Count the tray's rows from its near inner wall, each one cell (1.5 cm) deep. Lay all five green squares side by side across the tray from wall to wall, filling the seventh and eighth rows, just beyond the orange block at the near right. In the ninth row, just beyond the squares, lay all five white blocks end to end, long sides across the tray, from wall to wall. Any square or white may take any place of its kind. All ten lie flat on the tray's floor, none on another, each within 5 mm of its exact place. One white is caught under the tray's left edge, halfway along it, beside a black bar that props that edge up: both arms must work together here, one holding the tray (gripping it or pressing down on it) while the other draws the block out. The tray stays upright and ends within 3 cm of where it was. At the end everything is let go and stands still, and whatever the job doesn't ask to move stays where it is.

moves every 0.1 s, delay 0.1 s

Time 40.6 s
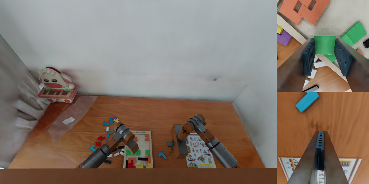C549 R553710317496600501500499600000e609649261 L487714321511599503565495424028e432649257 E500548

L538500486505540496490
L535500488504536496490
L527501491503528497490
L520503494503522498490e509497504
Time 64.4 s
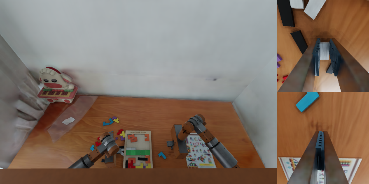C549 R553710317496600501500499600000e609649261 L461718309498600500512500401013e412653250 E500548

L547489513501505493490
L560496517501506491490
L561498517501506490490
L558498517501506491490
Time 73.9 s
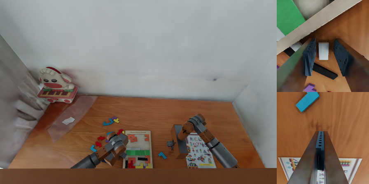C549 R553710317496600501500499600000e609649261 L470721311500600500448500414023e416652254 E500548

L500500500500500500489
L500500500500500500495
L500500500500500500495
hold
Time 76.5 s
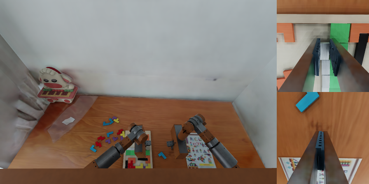C549 R553710317496600501500499600000e609649261 L509718320521598500500500400013e443645260 E500548

hold
hold
hold
hold
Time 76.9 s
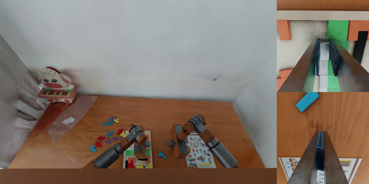C549 R553710317496600501500499600000e609649261 L508718320521598500500500400013e442645260 E500548

hold
L500500501
L500499502
L500499502
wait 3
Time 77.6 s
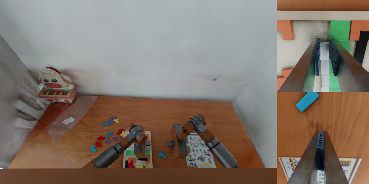C549 R553710317496600501500499600000e609649261 L508718321521598500500500400013e442645261 E500548

L500500499
L500500497
L500500498
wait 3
L500500498
L500500496
L500500498
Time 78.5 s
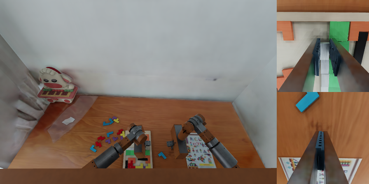C549 R553710317496600501500499600000e609649261 L508717320521598500500500400013e442645260 E500548

hold
hold
hold
L500500499500500500514
L500500500500500500507
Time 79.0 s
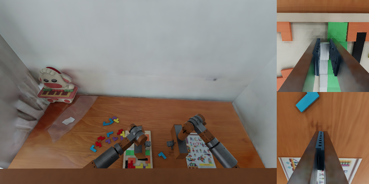C549 R553710317496600501500499600000e609649261 L509717320521598500500500400013e442645260 E500548

hold
hold
hold
hold
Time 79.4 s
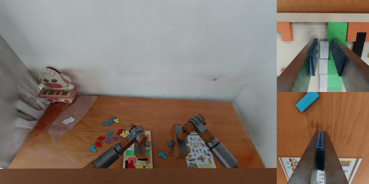C549 R553710317496600501500499600000e609649261 L509717320521598500500500400020e442645260 E500548

hold
L500494500
L500488500
R493501501 L487488500500499502500
R487502500 L474490499500498504500
R471504500 L455497499500497508510
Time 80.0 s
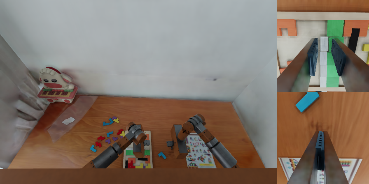C549 R552710317497600500500500600000e607649262 L505713320519598500501500400020e440646259 E500548

R457507500 L442503499500497510510e470509499
R447508500 L442505499500497510505e468508500
R445508500 L448504500500497509500
R454508500 L461505500500498507500
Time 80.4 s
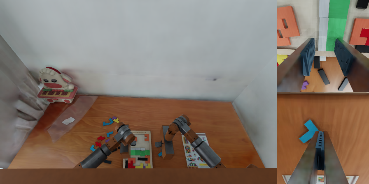C549 R534713317496600500500500600000e595649264 L482714319505600501505500400030e430649258 E500548

R465508500 L471506500500498505500
R481508499 L484508500
R494509499 L495509500
R499505500 L499505499
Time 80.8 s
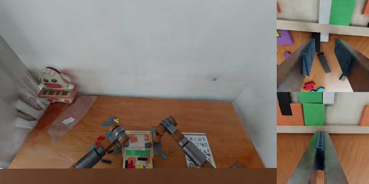C549 R522716317496600500500500600000e584649266 L472716319499600501507501400030e425650257 E500548

hold
hold
hold
hold
R498503500 L501500499500501500470
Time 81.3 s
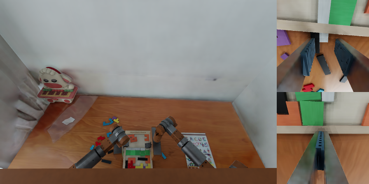C549 R522718317496600500500500600000e584649266 L472717319499600500507501400030e424650257 E500548

R497505499 L501501498500501500470
R498505499 L501501497500501500480
R498504500 L501501496500502500492
R499503500 L501503498
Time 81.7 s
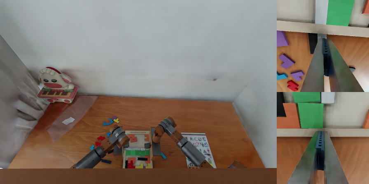C549 R521719318496600501500499600000e584649266 L472717318499600500507500400000e424650257 E500548

R500503500 L500506499
L500507500
L500506500
L500504499
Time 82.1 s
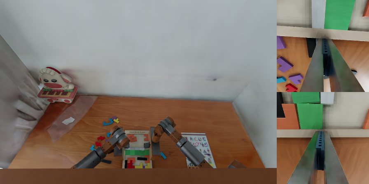C549 R520719318496600501500499600000e583649266 L473719318499600501506501400000e424651256 E500548

L500503500
hold
hold
hold
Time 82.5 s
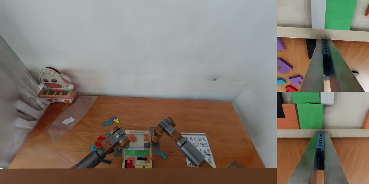C549 R520719318496600501500499600000e583649266 L473720318499600501505501400000e424651256 E500548

hold
R500502499
R500503499
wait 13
L496501499
L493501498
L491500497
L491501496
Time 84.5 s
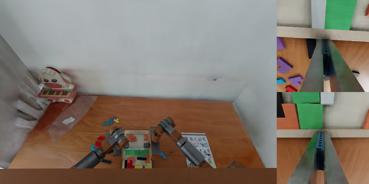C549 R520719318495600501500499600000e583649266 L472720318500600501506501400000e423651256 E500548

L491501493
L493500492
L494501491
L495501490
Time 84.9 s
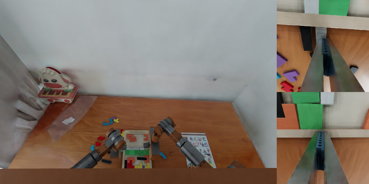C549 R520719318495600501500499600000e583649266 L468720316500600502506502400000e420652253 E500548

L495501491
L496501492
L498497495
L499494498
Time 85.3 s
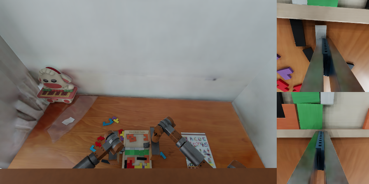C549 R520719318495600501499499600000e583649266 L466720313500600502506502400000e418652250 E500548

L506495502500500500527
L512496504500500500527
L513497505500500500520
L512498505500500500508
